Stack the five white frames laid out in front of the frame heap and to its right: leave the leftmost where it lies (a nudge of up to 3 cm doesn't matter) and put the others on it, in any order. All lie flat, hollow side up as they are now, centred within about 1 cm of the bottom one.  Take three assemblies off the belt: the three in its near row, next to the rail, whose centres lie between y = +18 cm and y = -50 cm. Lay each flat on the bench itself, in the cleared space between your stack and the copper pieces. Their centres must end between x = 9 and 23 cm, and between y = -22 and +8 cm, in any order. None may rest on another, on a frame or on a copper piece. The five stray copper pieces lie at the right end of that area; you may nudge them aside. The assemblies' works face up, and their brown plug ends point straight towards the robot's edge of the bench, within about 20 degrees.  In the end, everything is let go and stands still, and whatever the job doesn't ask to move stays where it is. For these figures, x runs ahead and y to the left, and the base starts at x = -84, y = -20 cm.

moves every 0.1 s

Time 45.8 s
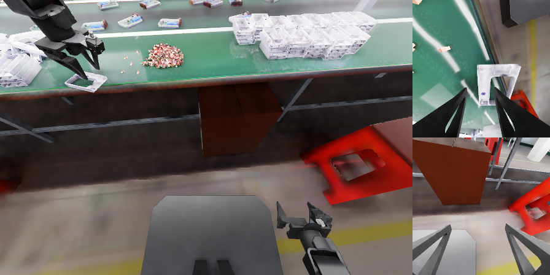C560 R575632259510551586599485497099e574570150 L409564344495600502470500404049e392486283

L496505497
L496503498
hold
hold
hold
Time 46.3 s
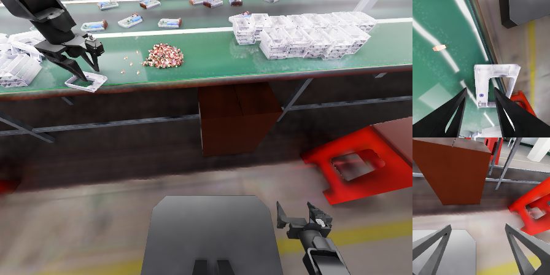C560 R575632259510551586599485497099e574570150 L408565343495600501471500404049e392487282

hold
L500501500500499500460
L500501500500499499460
L500501499500500499473
L497501500500500501490
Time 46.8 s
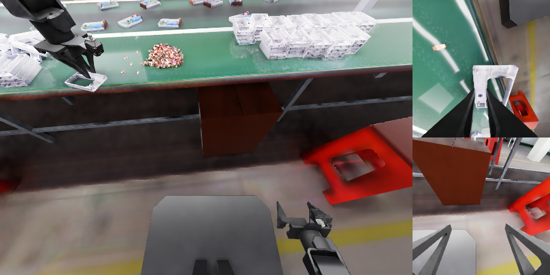C560 R575632259510551586599485497099e574570150 L408565343495600501471500404020e391487282

L498492500501501500491
L498483501501502499491
L491475502506509498490
L484471505510515497490
L489477499509517492490
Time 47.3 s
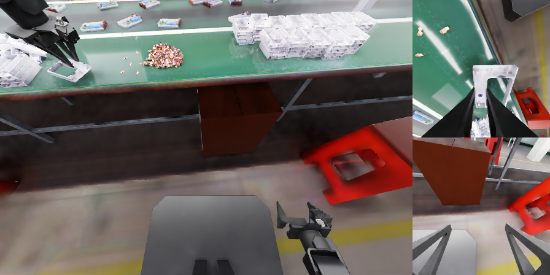C560 R575632259510551586599485497099e574570150 L402557345497600509463507407020e386489277

L483481497509520498490e489480471
L477476497509519501490
L472478496507518501490
L470486496504518502490
L468488498504517503490e486507479
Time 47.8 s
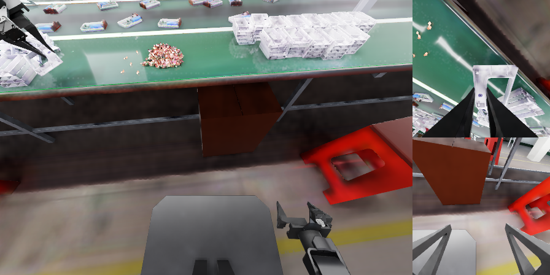C560 R575632259510551586599485497099e574570150 L388549345502598521430517431020e380483264

L466491499502517504490e485513483
L468495500501517500490
L465502502498516504490
L463501501496515505490
L462503500494514505490e497514505
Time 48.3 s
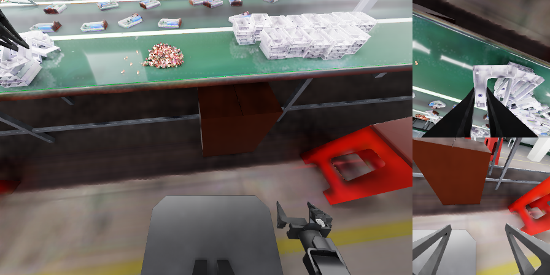C560 R575632259510551586599485497099e574570150 L375547346505598520410513458020e377486260

L463504500493512505490e497517508
L479503503497506500490
L480498504498505502490
L485498504497508502490
L483502503496506503490e502509510
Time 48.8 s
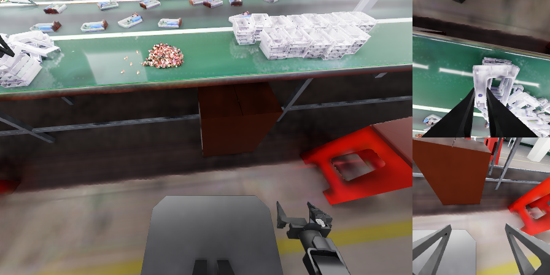C560 R575632259510551586599485497099e574570150 L360551344501600509404503474020e376492263

L489501505497506503490e502508510
L500498508500504499490
L502497507500502500490
L504500507500503501490
L504503507499504501490
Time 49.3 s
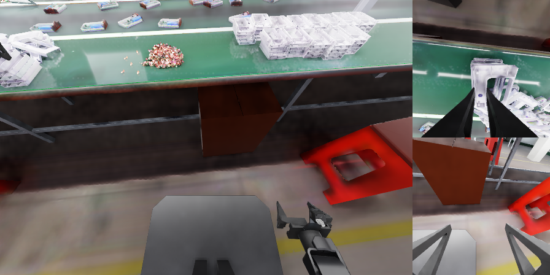C560 R575632259510551586599485497099e574570150 L357553344500600506402501479020e376494264

L503504506499503501490
L502504506499502501490
L504503505
L504503504
L505502503
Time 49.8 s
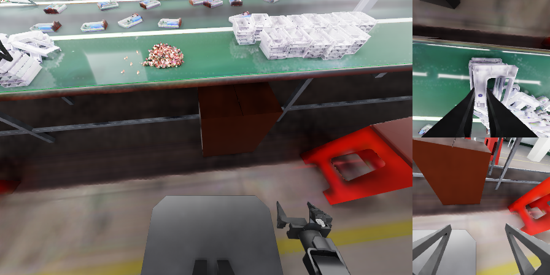C560 R575632259510551586599485497099e574570150 L356554344499600505402500480020e377495266

L505502503
L505502504
L505502503
L505502503
L504502501
L503502501
L502501501
L502501501
L502501501
L502497501
L501493500
L504493503501501500490
L506493504
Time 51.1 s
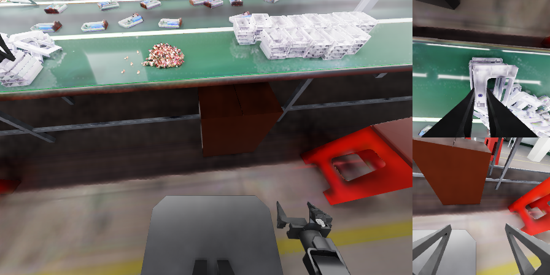C560 R575632259510551586599485497099e574570150 L357554345499600504402500481020e377495267

L507494505
L508495505
L508498504
L506501503
L505501502
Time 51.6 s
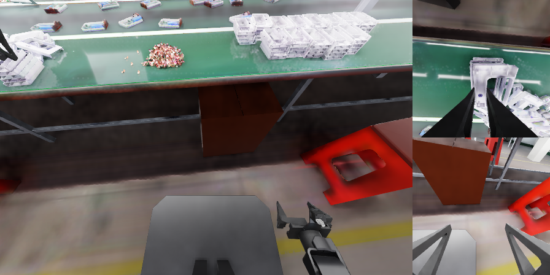C560 R575632259510551586599485497099e574570150 L358554346499600504402500481020e377494267

L504501501
L504501501
L504501501
L504501501
L503501501
L503501501
L503501501
L503501501
L503501501500501500540
L503501501500502500540
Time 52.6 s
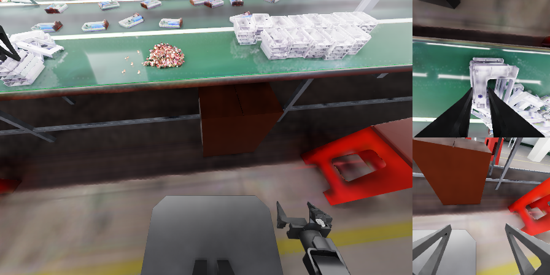C560 R575632259510551586599485497099e574570150 L359555346499600504402500481038e377495267

L503499501500501500534
L502495502501500500513
L502495502
L501495501
L500497501
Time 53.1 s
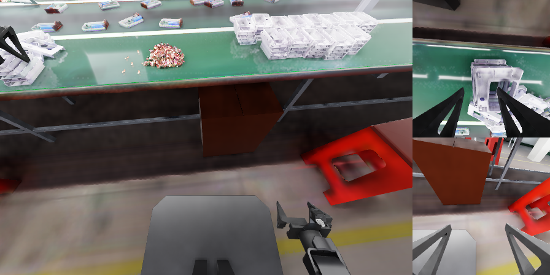C560 R575632259510551586599485497099e574570150 L360556346499600504402500483060e377495268

L500497501
L500489501
L500482501
L506478504506495498500
L511480505510490496500
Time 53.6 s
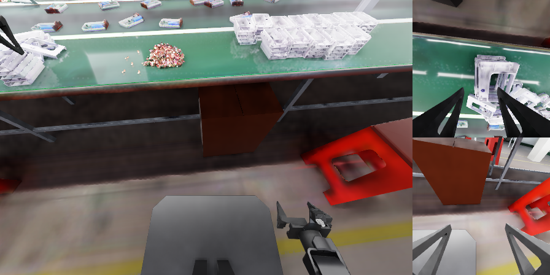C560 R575632259510551586599485497099e574570150 L362550348500600508403502477060e377493266

L517484504512489493500
L515489501513488492500
L513493498512487491500
L515493499511488491500
L517492501511488491500
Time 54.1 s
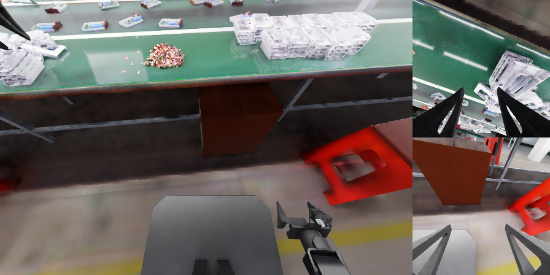C560 R575632259510551586599485497099e574570150 L370546351508596527411519459060e374493260

L518492501511487490500
L517493500509487489500
L517495501507487488500
L518498502506486489500
L518503501504485489500
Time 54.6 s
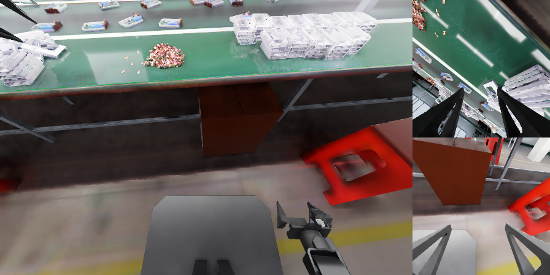C560 R575632259510551586599485497099e574570150 L382540354517587547432545442060e372495256

L519508499500486488500
L518508501498486488500
L518508504496485490500
L519510504493485491500
L523510507491487492500
